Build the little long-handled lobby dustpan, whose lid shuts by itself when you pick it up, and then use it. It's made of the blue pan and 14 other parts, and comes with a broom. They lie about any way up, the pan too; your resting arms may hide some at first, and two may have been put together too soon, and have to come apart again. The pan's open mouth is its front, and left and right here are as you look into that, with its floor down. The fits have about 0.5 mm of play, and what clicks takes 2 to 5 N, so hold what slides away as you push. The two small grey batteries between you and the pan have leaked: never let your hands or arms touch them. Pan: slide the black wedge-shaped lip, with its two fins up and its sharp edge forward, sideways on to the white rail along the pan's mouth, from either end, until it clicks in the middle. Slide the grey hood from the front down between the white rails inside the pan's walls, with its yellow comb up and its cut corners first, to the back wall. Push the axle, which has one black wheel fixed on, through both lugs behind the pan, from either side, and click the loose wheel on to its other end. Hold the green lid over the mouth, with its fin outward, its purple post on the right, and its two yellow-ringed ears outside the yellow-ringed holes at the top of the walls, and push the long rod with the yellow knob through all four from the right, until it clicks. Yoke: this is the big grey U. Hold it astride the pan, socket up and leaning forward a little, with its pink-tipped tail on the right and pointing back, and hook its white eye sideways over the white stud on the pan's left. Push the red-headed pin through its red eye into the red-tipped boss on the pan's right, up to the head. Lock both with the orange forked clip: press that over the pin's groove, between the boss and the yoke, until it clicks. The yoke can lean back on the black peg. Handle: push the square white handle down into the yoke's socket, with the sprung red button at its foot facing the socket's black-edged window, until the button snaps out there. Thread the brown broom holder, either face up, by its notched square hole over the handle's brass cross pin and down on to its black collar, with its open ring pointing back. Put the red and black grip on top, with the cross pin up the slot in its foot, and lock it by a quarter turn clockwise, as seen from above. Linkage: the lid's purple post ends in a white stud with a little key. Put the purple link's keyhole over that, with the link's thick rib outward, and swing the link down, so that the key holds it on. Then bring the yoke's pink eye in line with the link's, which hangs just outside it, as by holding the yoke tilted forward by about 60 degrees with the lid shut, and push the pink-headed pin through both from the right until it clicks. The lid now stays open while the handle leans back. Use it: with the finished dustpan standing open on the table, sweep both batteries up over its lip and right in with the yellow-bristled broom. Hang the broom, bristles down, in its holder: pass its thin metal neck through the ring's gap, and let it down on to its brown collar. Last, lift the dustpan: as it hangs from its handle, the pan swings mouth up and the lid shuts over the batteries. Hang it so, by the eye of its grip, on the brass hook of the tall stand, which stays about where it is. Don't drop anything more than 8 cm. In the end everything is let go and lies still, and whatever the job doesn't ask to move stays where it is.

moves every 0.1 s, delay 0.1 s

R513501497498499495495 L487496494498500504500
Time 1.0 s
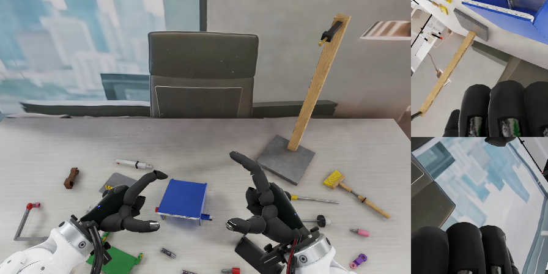C547 R515606311401495511488516402097e583604197 L477628317596528498502498600092e409604205

R526501494496499489495 L473493489496501508500
R529502493496499487500 L469492488497501509500
R528502492496498487500 L469493487497500509500
R530503492495498486500 L468493485495500510500
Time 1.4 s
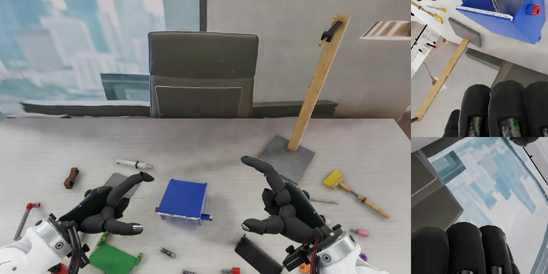C547 R524606309401508509492512401092e590598195 L468625313593537496503503600092e403598202

R529502493496499487500 L470493487496501509500
R528502492496499487500 L470493487496501509500
R530503492495498486500 L468493486496501510500
R528502493495498487500 L470493487496501509500
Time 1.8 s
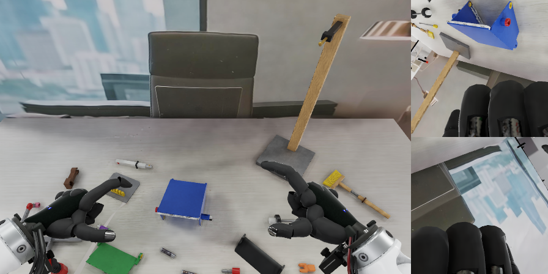C547 R536607306404527507495507400092e599589192 L456622308588548493503510600092e395589197

R528502493496499487500 L470493487496500509500
R530502492495499487500 L468492486496500510500
R528502492495499488500 L469492487496501509500
R528502493496498487500 L469493487496501509500
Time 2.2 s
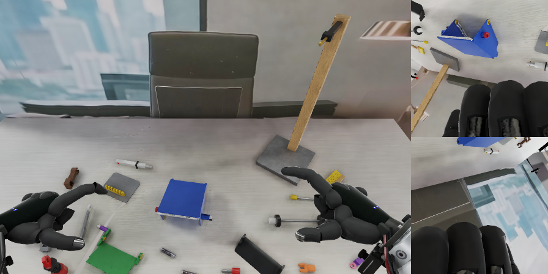C547 R548607304410544503498501400092e605579190 L443619303581558489502516599092e392580193

R529502493496498487500 L468493487496501510500
R528501494496499488500 L470492488496500509500
R528501493495499488500 L469492488496500509500
R530501492495498487500 L468492486496501510500
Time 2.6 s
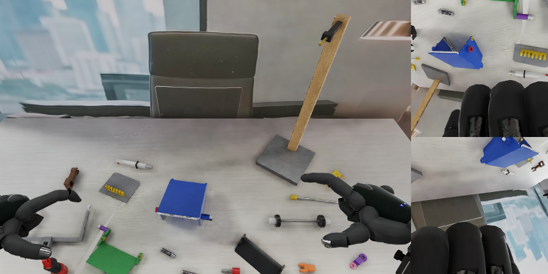C547 R560608301419559498500495400092e607573188 L431616297573567484501522598092e390575189

R528501494496498488500 L469492488497500509500
R529502494496499488500 L469492488497500509500
R530501494496499487500 L468492487496500509500
R529501494496499488500 L469492488496500508500
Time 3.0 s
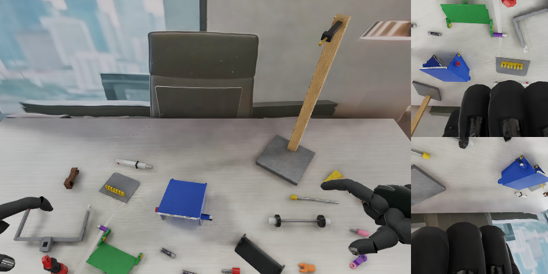C547 R571609298431572491501489401092e609569187 L419613292563575479499527596092e390571186

R529501494496499488500 L469492488496500509500
R530501494495499487500 L467492487496500510500
R528501495496499488500 L469492489496500509500
R530501494496498487500 L482495494498500504500
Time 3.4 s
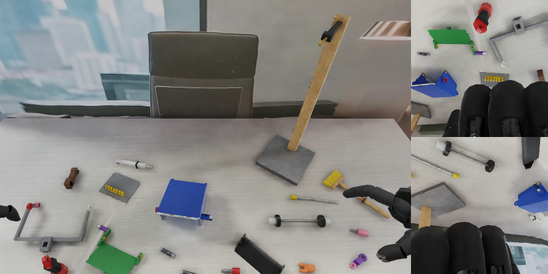C547 R583610296445583486500483402092e610566187 L407609286553581474496533594092e390567185

R534501492495498486500 L495498498
R527500495496499489500e501503503 L499500499
R526500495496499489500e501504504 L500501500
R527499496497499488500 Le502506501
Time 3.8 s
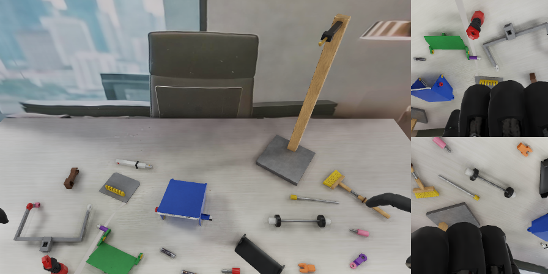C547 R595611293462590478499476403092e611565188 L404608286552581474495533594092e390567185

R527499496497499489500 Le502506501
R515499498498499494500
R512500498498500495500
R513501497498500494500e500504503
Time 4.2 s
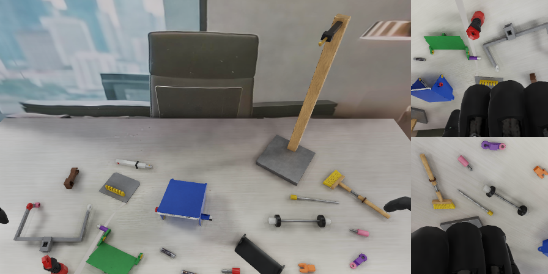C547 R604611291473593475496473404092e612565189 L404609286552581474495534594092e390568185

R513500498498499494500e500505503
R510499500499499496500
R509500499499500496500
R508500499499500496500
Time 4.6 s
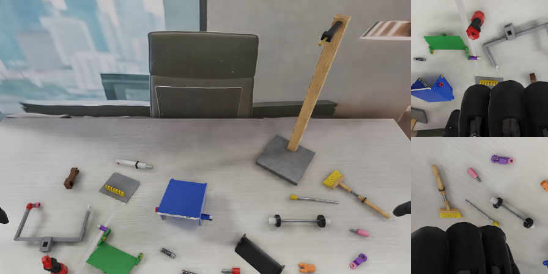C547 R608611290480594472495470405092e612565190 L404609286552581474495534594092e390568185

R507499499499499497500
R507499499499499497500
R508500499499500497500
R505500500
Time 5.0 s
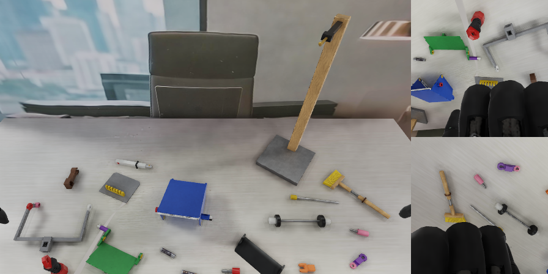C547 R611611290485594470494469405092e612565190 L404609286552581474495534594092e390568185

R502500500 Le502505501
Le502505501
hold
hold
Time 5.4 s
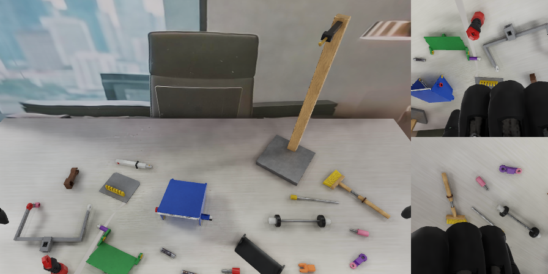C547 R612611290485594470494469405092e612565190 L404609285552581473495534594092e391569185

hold
R489499502501499506500 L511502509504500498500
R477499503502497512500 L523505518509501495500
R479500503501497511500 L524505516508501494500
R480501503501498511500 L523506515507501494500
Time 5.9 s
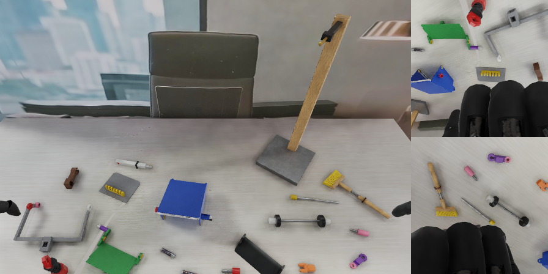C547 R607611290477593471499470405092e612565191 L409610290555581479496527596092e391572186

R478500504502498512500 L524506518508501494500
R479501503502498511500 L524505516508501494500
R489501502501499506500 L514502509504501496500
R497500501 L512502507503501496500
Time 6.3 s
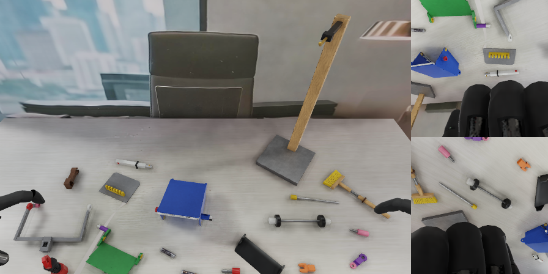C547 R599611291464589471506472404092e613565191 L417612296560579487499517599092e393577187

R499499500 L512502509504501497500
L512502508504500497500
L509502507503500498500
L508502506503500498500
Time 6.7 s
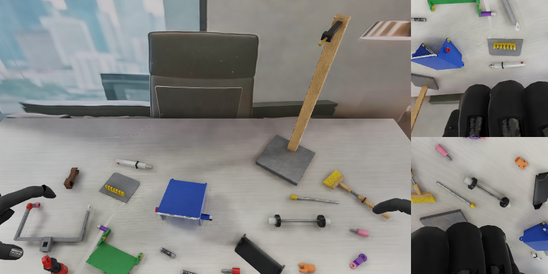C547 R598611291463589471507472404092e613565191 L421613299563577491500512599092e394579188

L507501505503500498500
L506501504
L506501505502501498500
L507500505502501498500
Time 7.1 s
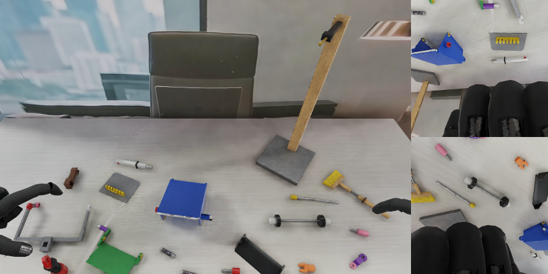C547 R598611291463589471507472404092e613565191 L423614301564576493501508600092e395581189

L504500503
L502500502
hold
hold
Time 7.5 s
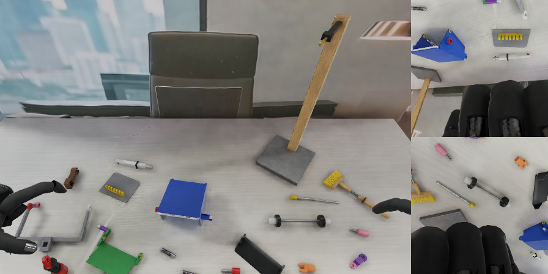C547 R598611291463589472507472404092e613566191 L425614302565575494502507600092e395582189

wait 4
R488506508502502504500
R476511516503505508500
R474512515502505509500
R474511515503505509500
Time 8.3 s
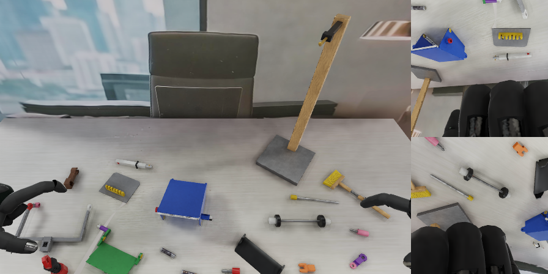C547 R592614295455586476504475403092e612567192 L425614302565575494501507600092e395582189

R473512516503506509500
R474511514503505508500
R484507508502503505500
R487505507501502504500
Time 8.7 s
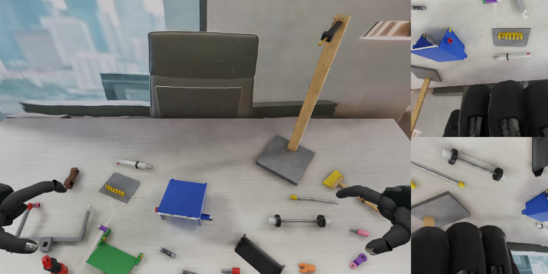C547 R583618301444581484499479402092e612570193 L425614302565575494501507600092e395582190

R488506508501503504500
R488506507501502504500
R489505506501502503500
R492504505501501502500
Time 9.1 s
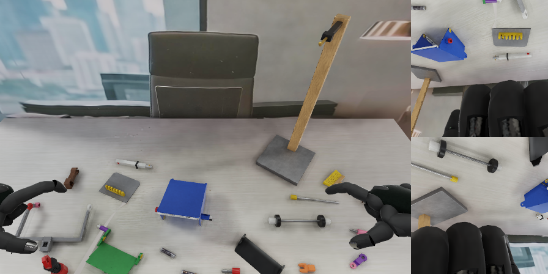C547 R578620304439578487496481402092e612571195 L425614302565575494501507600092e395582190

R493503504501501502500
R494503504
R494503503500501502500
R493503503501501502500
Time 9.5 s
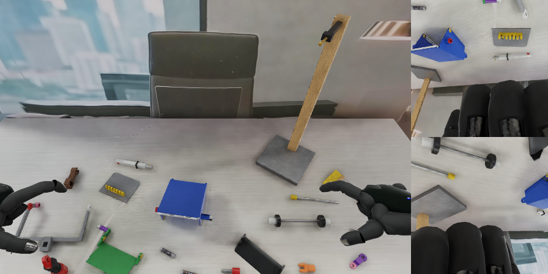C547 R575621305437577489494482402092e612572195 L425614302565575494501507600092e395582190

R495503503
R497502501
hold
hold
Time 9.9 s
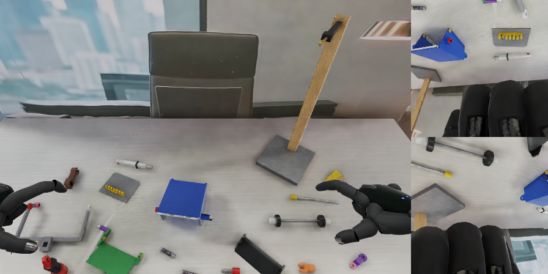C547 R574622306435576490494482402092e612573196 L425614302565575494501507600092e395582190

hold
L514500504500501503468
L528500508499502506468
L535497508499504505490
L536497509498505505496
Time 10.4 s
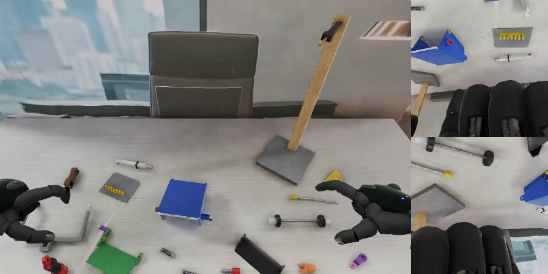C547 R574622306435576490494482402092e612573196 L431614305561579492501509600059e393582193

L537499509498504506500
L535498508499504506500
L535498508499505506500
L536498510498505506500
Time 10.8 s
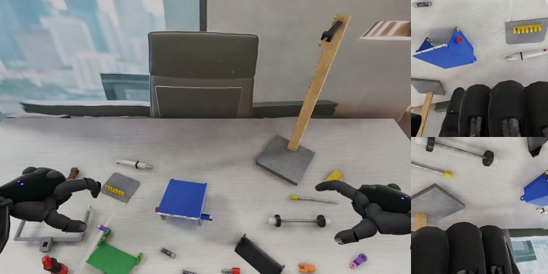C547 R574622306436576490494482402092e612573196 L444614309554583488504512599055e386580204

L534498509498505506500
L534498509499504506492
L536498509499504507492
L535497509499505506500
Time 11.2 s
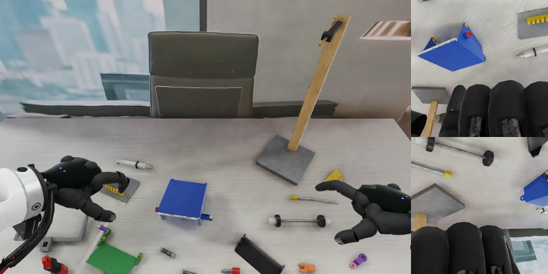C547 R574622306436576490494482402092e612573196 L457615313546587482507516598048e381578222

L536495511500505505496
L538495512500504505495
L538495510499504504500
L538495511499504504496
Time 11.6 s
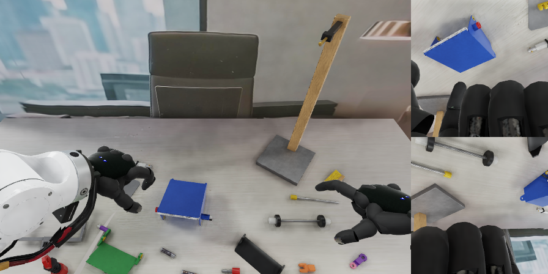C547 R574622306436576490494482402092e612573196 L470615317536591478510519598042e388587240

L538497511499504505500
L536497509499504504500
L535502509498504504495
L536507510498503505495
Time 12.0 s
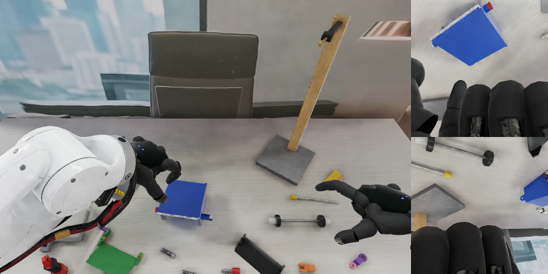C547 R574622306436576490494482402092e612573196 L483615321528593475513523597035e400593255

L528506506499503504500
L525512505499503503500e518498520
L525521507498502504500e519499518
L519517504499502504500
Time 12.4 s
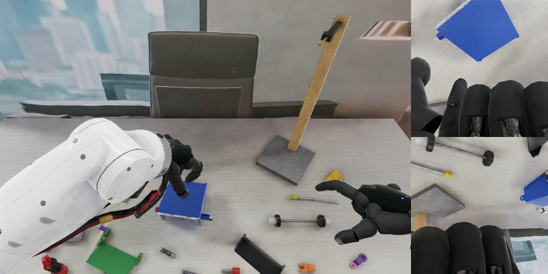C547 R574622306436576490494482402092e612573196 L493620325521594472514525596031e410595264

L516519502499502502500
L515527504499501502500
L513528502
L511530499498502502500
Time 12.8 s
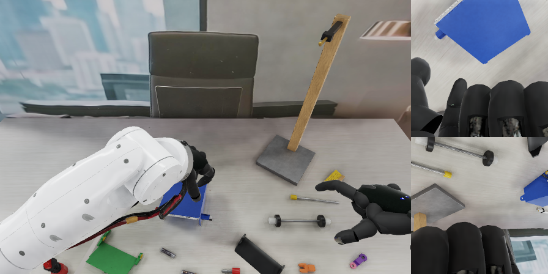C547 R574622306436576490494482402092e612573196 L499629327517594471514527595031e416596267

L510532500
L509531500
L506520499499501501500
L505516499
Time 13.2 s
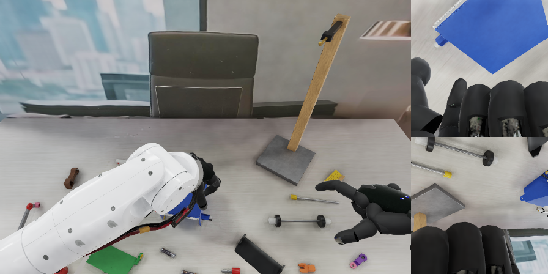C547 R574622306436576490494482402092e612573196 L503640328515594470515528595031e419599267

L506515500
L505516499499501501500
L505514498
L505510499
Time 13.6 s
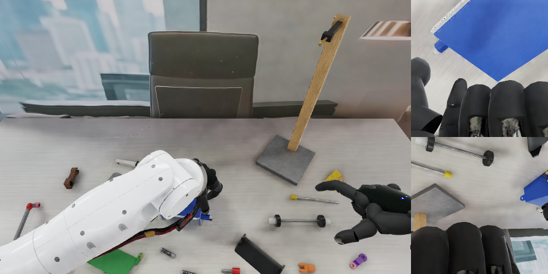C547 R574622306436576490494482402092e612573196 L504646328513594469515529595031e421600266

L504509499
L503508499
L503508499
L504507499
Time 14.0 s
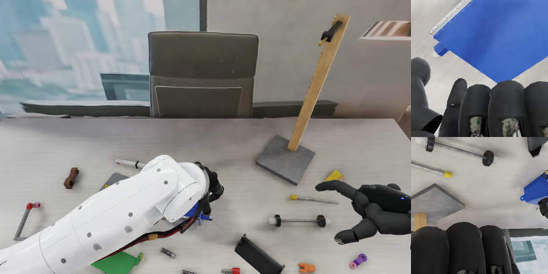C547 R574622306436576490494482402092e612573196 L505649328513594469515529595031e422600266

L503506499499501501500
L502504498
L502501499
hold
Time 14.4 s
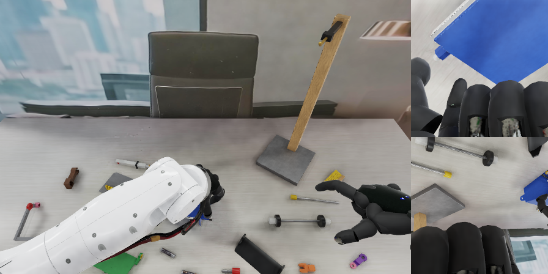C547 R574622306436576490494482402092e612573196 L506651328512594468516530594031e423601266

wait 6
L501510497
L502521495
L501522493
L501517494
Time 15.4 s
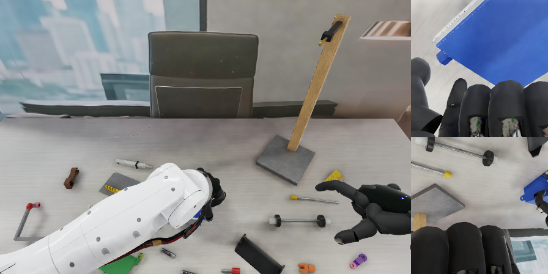C547 R574622306436576490494482402092e612573196 L506656327512594469516529594031e424602265

L501512497
L501512497
L500507498500500500470
L500503499500500500470
